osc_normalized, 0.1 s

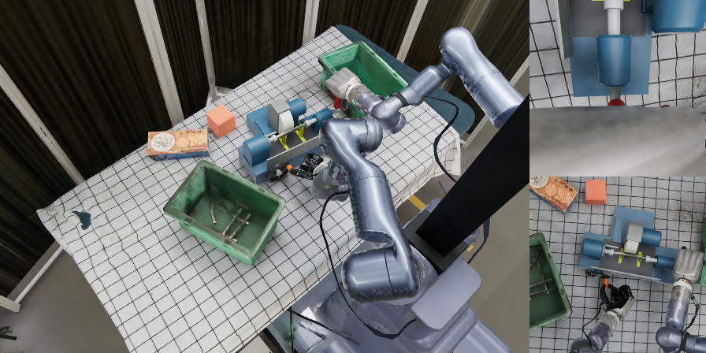R 484 -236 159, 9 -1 -100, 98 -18 9, 35, tips -13 92 121, -28 122 144, -27 72 89, -41 85 76, -54 84 63. L 418 11 75, 75 52 -41, 6 -67 -74, 18, tips 0 100 109, 18 120 135, 22 85 85, 38 88 75, 62 88 84. Camera -26 490 1081, 41 -34 -85, -63 -77 0

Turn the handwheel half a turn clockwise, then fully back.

[0.000, 0.000, 0.000, 0.000, 0.000, 0.000, 0.16, 0.000, 0.000, 0.000, 0.000, 0.000, 0.000, 0.000, 0.000, 0.000, 0.000, 0.000, 0.000, 0.000, 0.000, 0.000, 0.009, 0.044, 0.030, 0.000, 0.000, 0.000, 1.00, 0.000, 0.000, 0.000, 0.000, 0.000, 0.000, 0.000, 0.000, 0.000, 0.000, 0.000, 0.000, 0.000, 0.000, 0.000]
